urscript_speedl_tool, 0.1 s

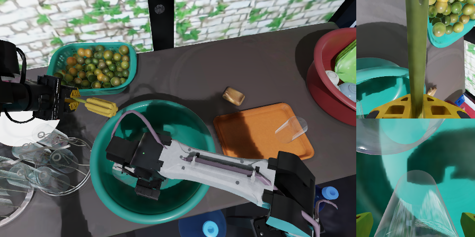R -68 618 109, -6 100 2, 26 0 96, 84. L -274 459 278, 29 83 48, 19 -54 82, 6. Camera 700, 0 90 43, 100 0 0

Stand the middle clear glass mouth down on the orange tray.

speedl(in_tool([0.003, -0.001, -0.007, 0.00, 0.00, 0.00]), a=5) # right
rq_move(27) # right
speedl(in_tool([0.000, 0.000, 0.000, 0.00, 0.00, 0.00]), a=5) # left
rq_move(255) # left
